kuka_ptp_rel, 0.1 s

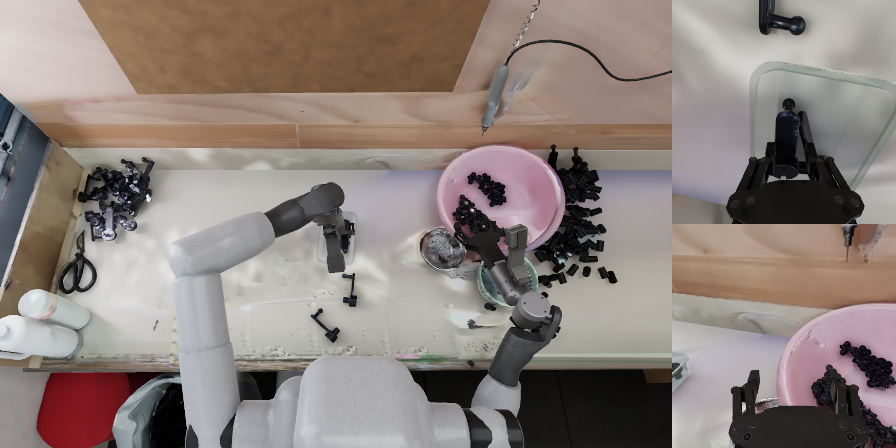R joints -6 18 29 -124 13 48 39, 468 -319 196, 92 29 -26, 29 -96 -2, 72. L joints -104 11 126 -71 -4 -31 -46, 490 6 44, 9 -20 -97, -3 98 -21, 33. Camera 64 41 1126, 39 -1 -92, 1 -100 2

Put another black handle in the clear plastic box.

L: PTP_REL {A1 -1.60, A2 0.68, A3 -0.27, A4 -0.87, A5 -1.11, A6 -0.47, A7 -1.14}
L: GRIP(33.3)
